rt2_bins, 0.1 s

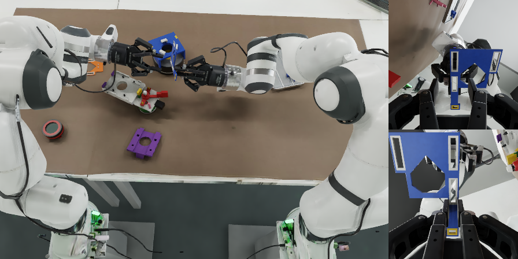R 454 69 193, -7 97 23, -47 17 -86, 15. L 497 135 180, -14 -98 -13, 48 -18 86, 48. Camera -181 9 1031, 44 0 -90, 3 -100 2

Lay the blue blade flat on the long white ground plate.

0 128 128 128 128 128 128 255 128 128 128 128 127 128 117
